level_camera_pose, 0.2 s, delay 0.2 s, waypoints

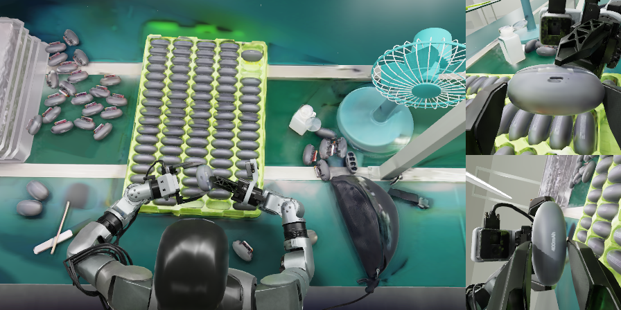R -41 967 275, -93 -6 37, 2 98 22, 26. L -70 965 276, 96 6 26, 24 21 -95, 70. Camera 1083, 1 94 33, 100 -1 0
R490742319407494537502598522026 L483741319596506526524521405070

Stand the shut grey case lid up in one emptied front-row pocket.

R489742318407484534490598519000 L483741318597497523523521405029
